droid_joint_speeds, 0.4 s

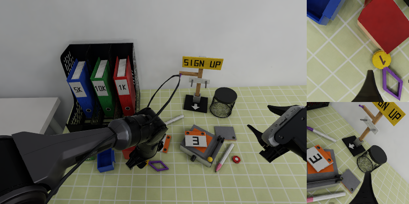R joints 12 47 -28 20 11 -57, 274 -227 237, 86 24 -44, 47 -71 53, 61. L joints -47 108 -70 10 56 -98, 266 74 57, 12 11 -99, 72 -69 1, 47. Camera 23 24 591, 67 4 -74, 0 -100 -5

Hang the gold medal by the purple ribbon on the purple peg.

[-0.02, -0.23, 0.09, -0.37, 0.30, 0.48, 0.39, 0.00, 0.00, 0.00, 0.00, 0.00, 0.00, 0.52]
